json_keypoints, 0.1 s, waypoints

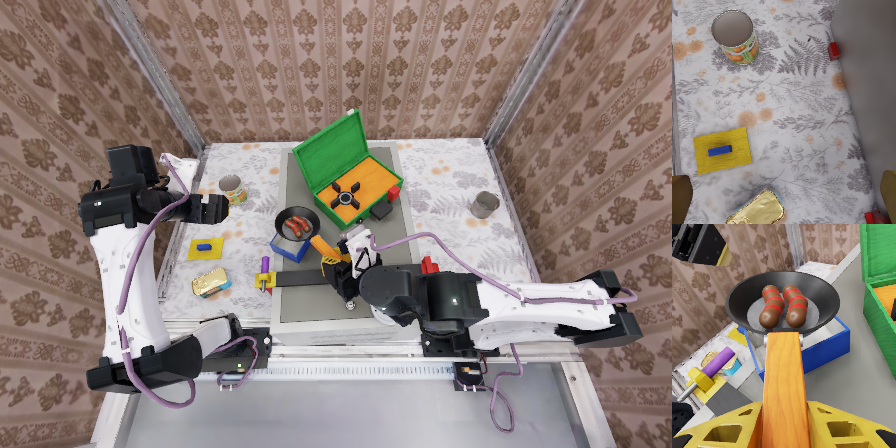R 119 27 320, 65 68 -35, 65 -73 -22, 19. L 259 330 304, 57 -8 -82, -13 -99 1, 93. Camera -108 3 845, 50 3 -87, 0 -100 -3
{"right": {"points": [41.9, -53.9, 362.0, 106.7, 41.8, 324.5, 132.2, 13.1, 316.0]}, "left": {"points": [190.5, 339.5, 402.2, 251.3, 273.6, 304.5, 266.5, 385.6, 303.8]}}

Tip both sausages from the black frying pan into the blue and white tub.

{"right": {"points": [33.5, -33.2, 368.0, 109.2, 54.9, 336.2, 121.7, 40.1, 331.2]}, "left": {"points": [188.9, 339.9, 401.9, 250.3, 273.4, 304.9, 265.8, 385.3, 303.9]}}
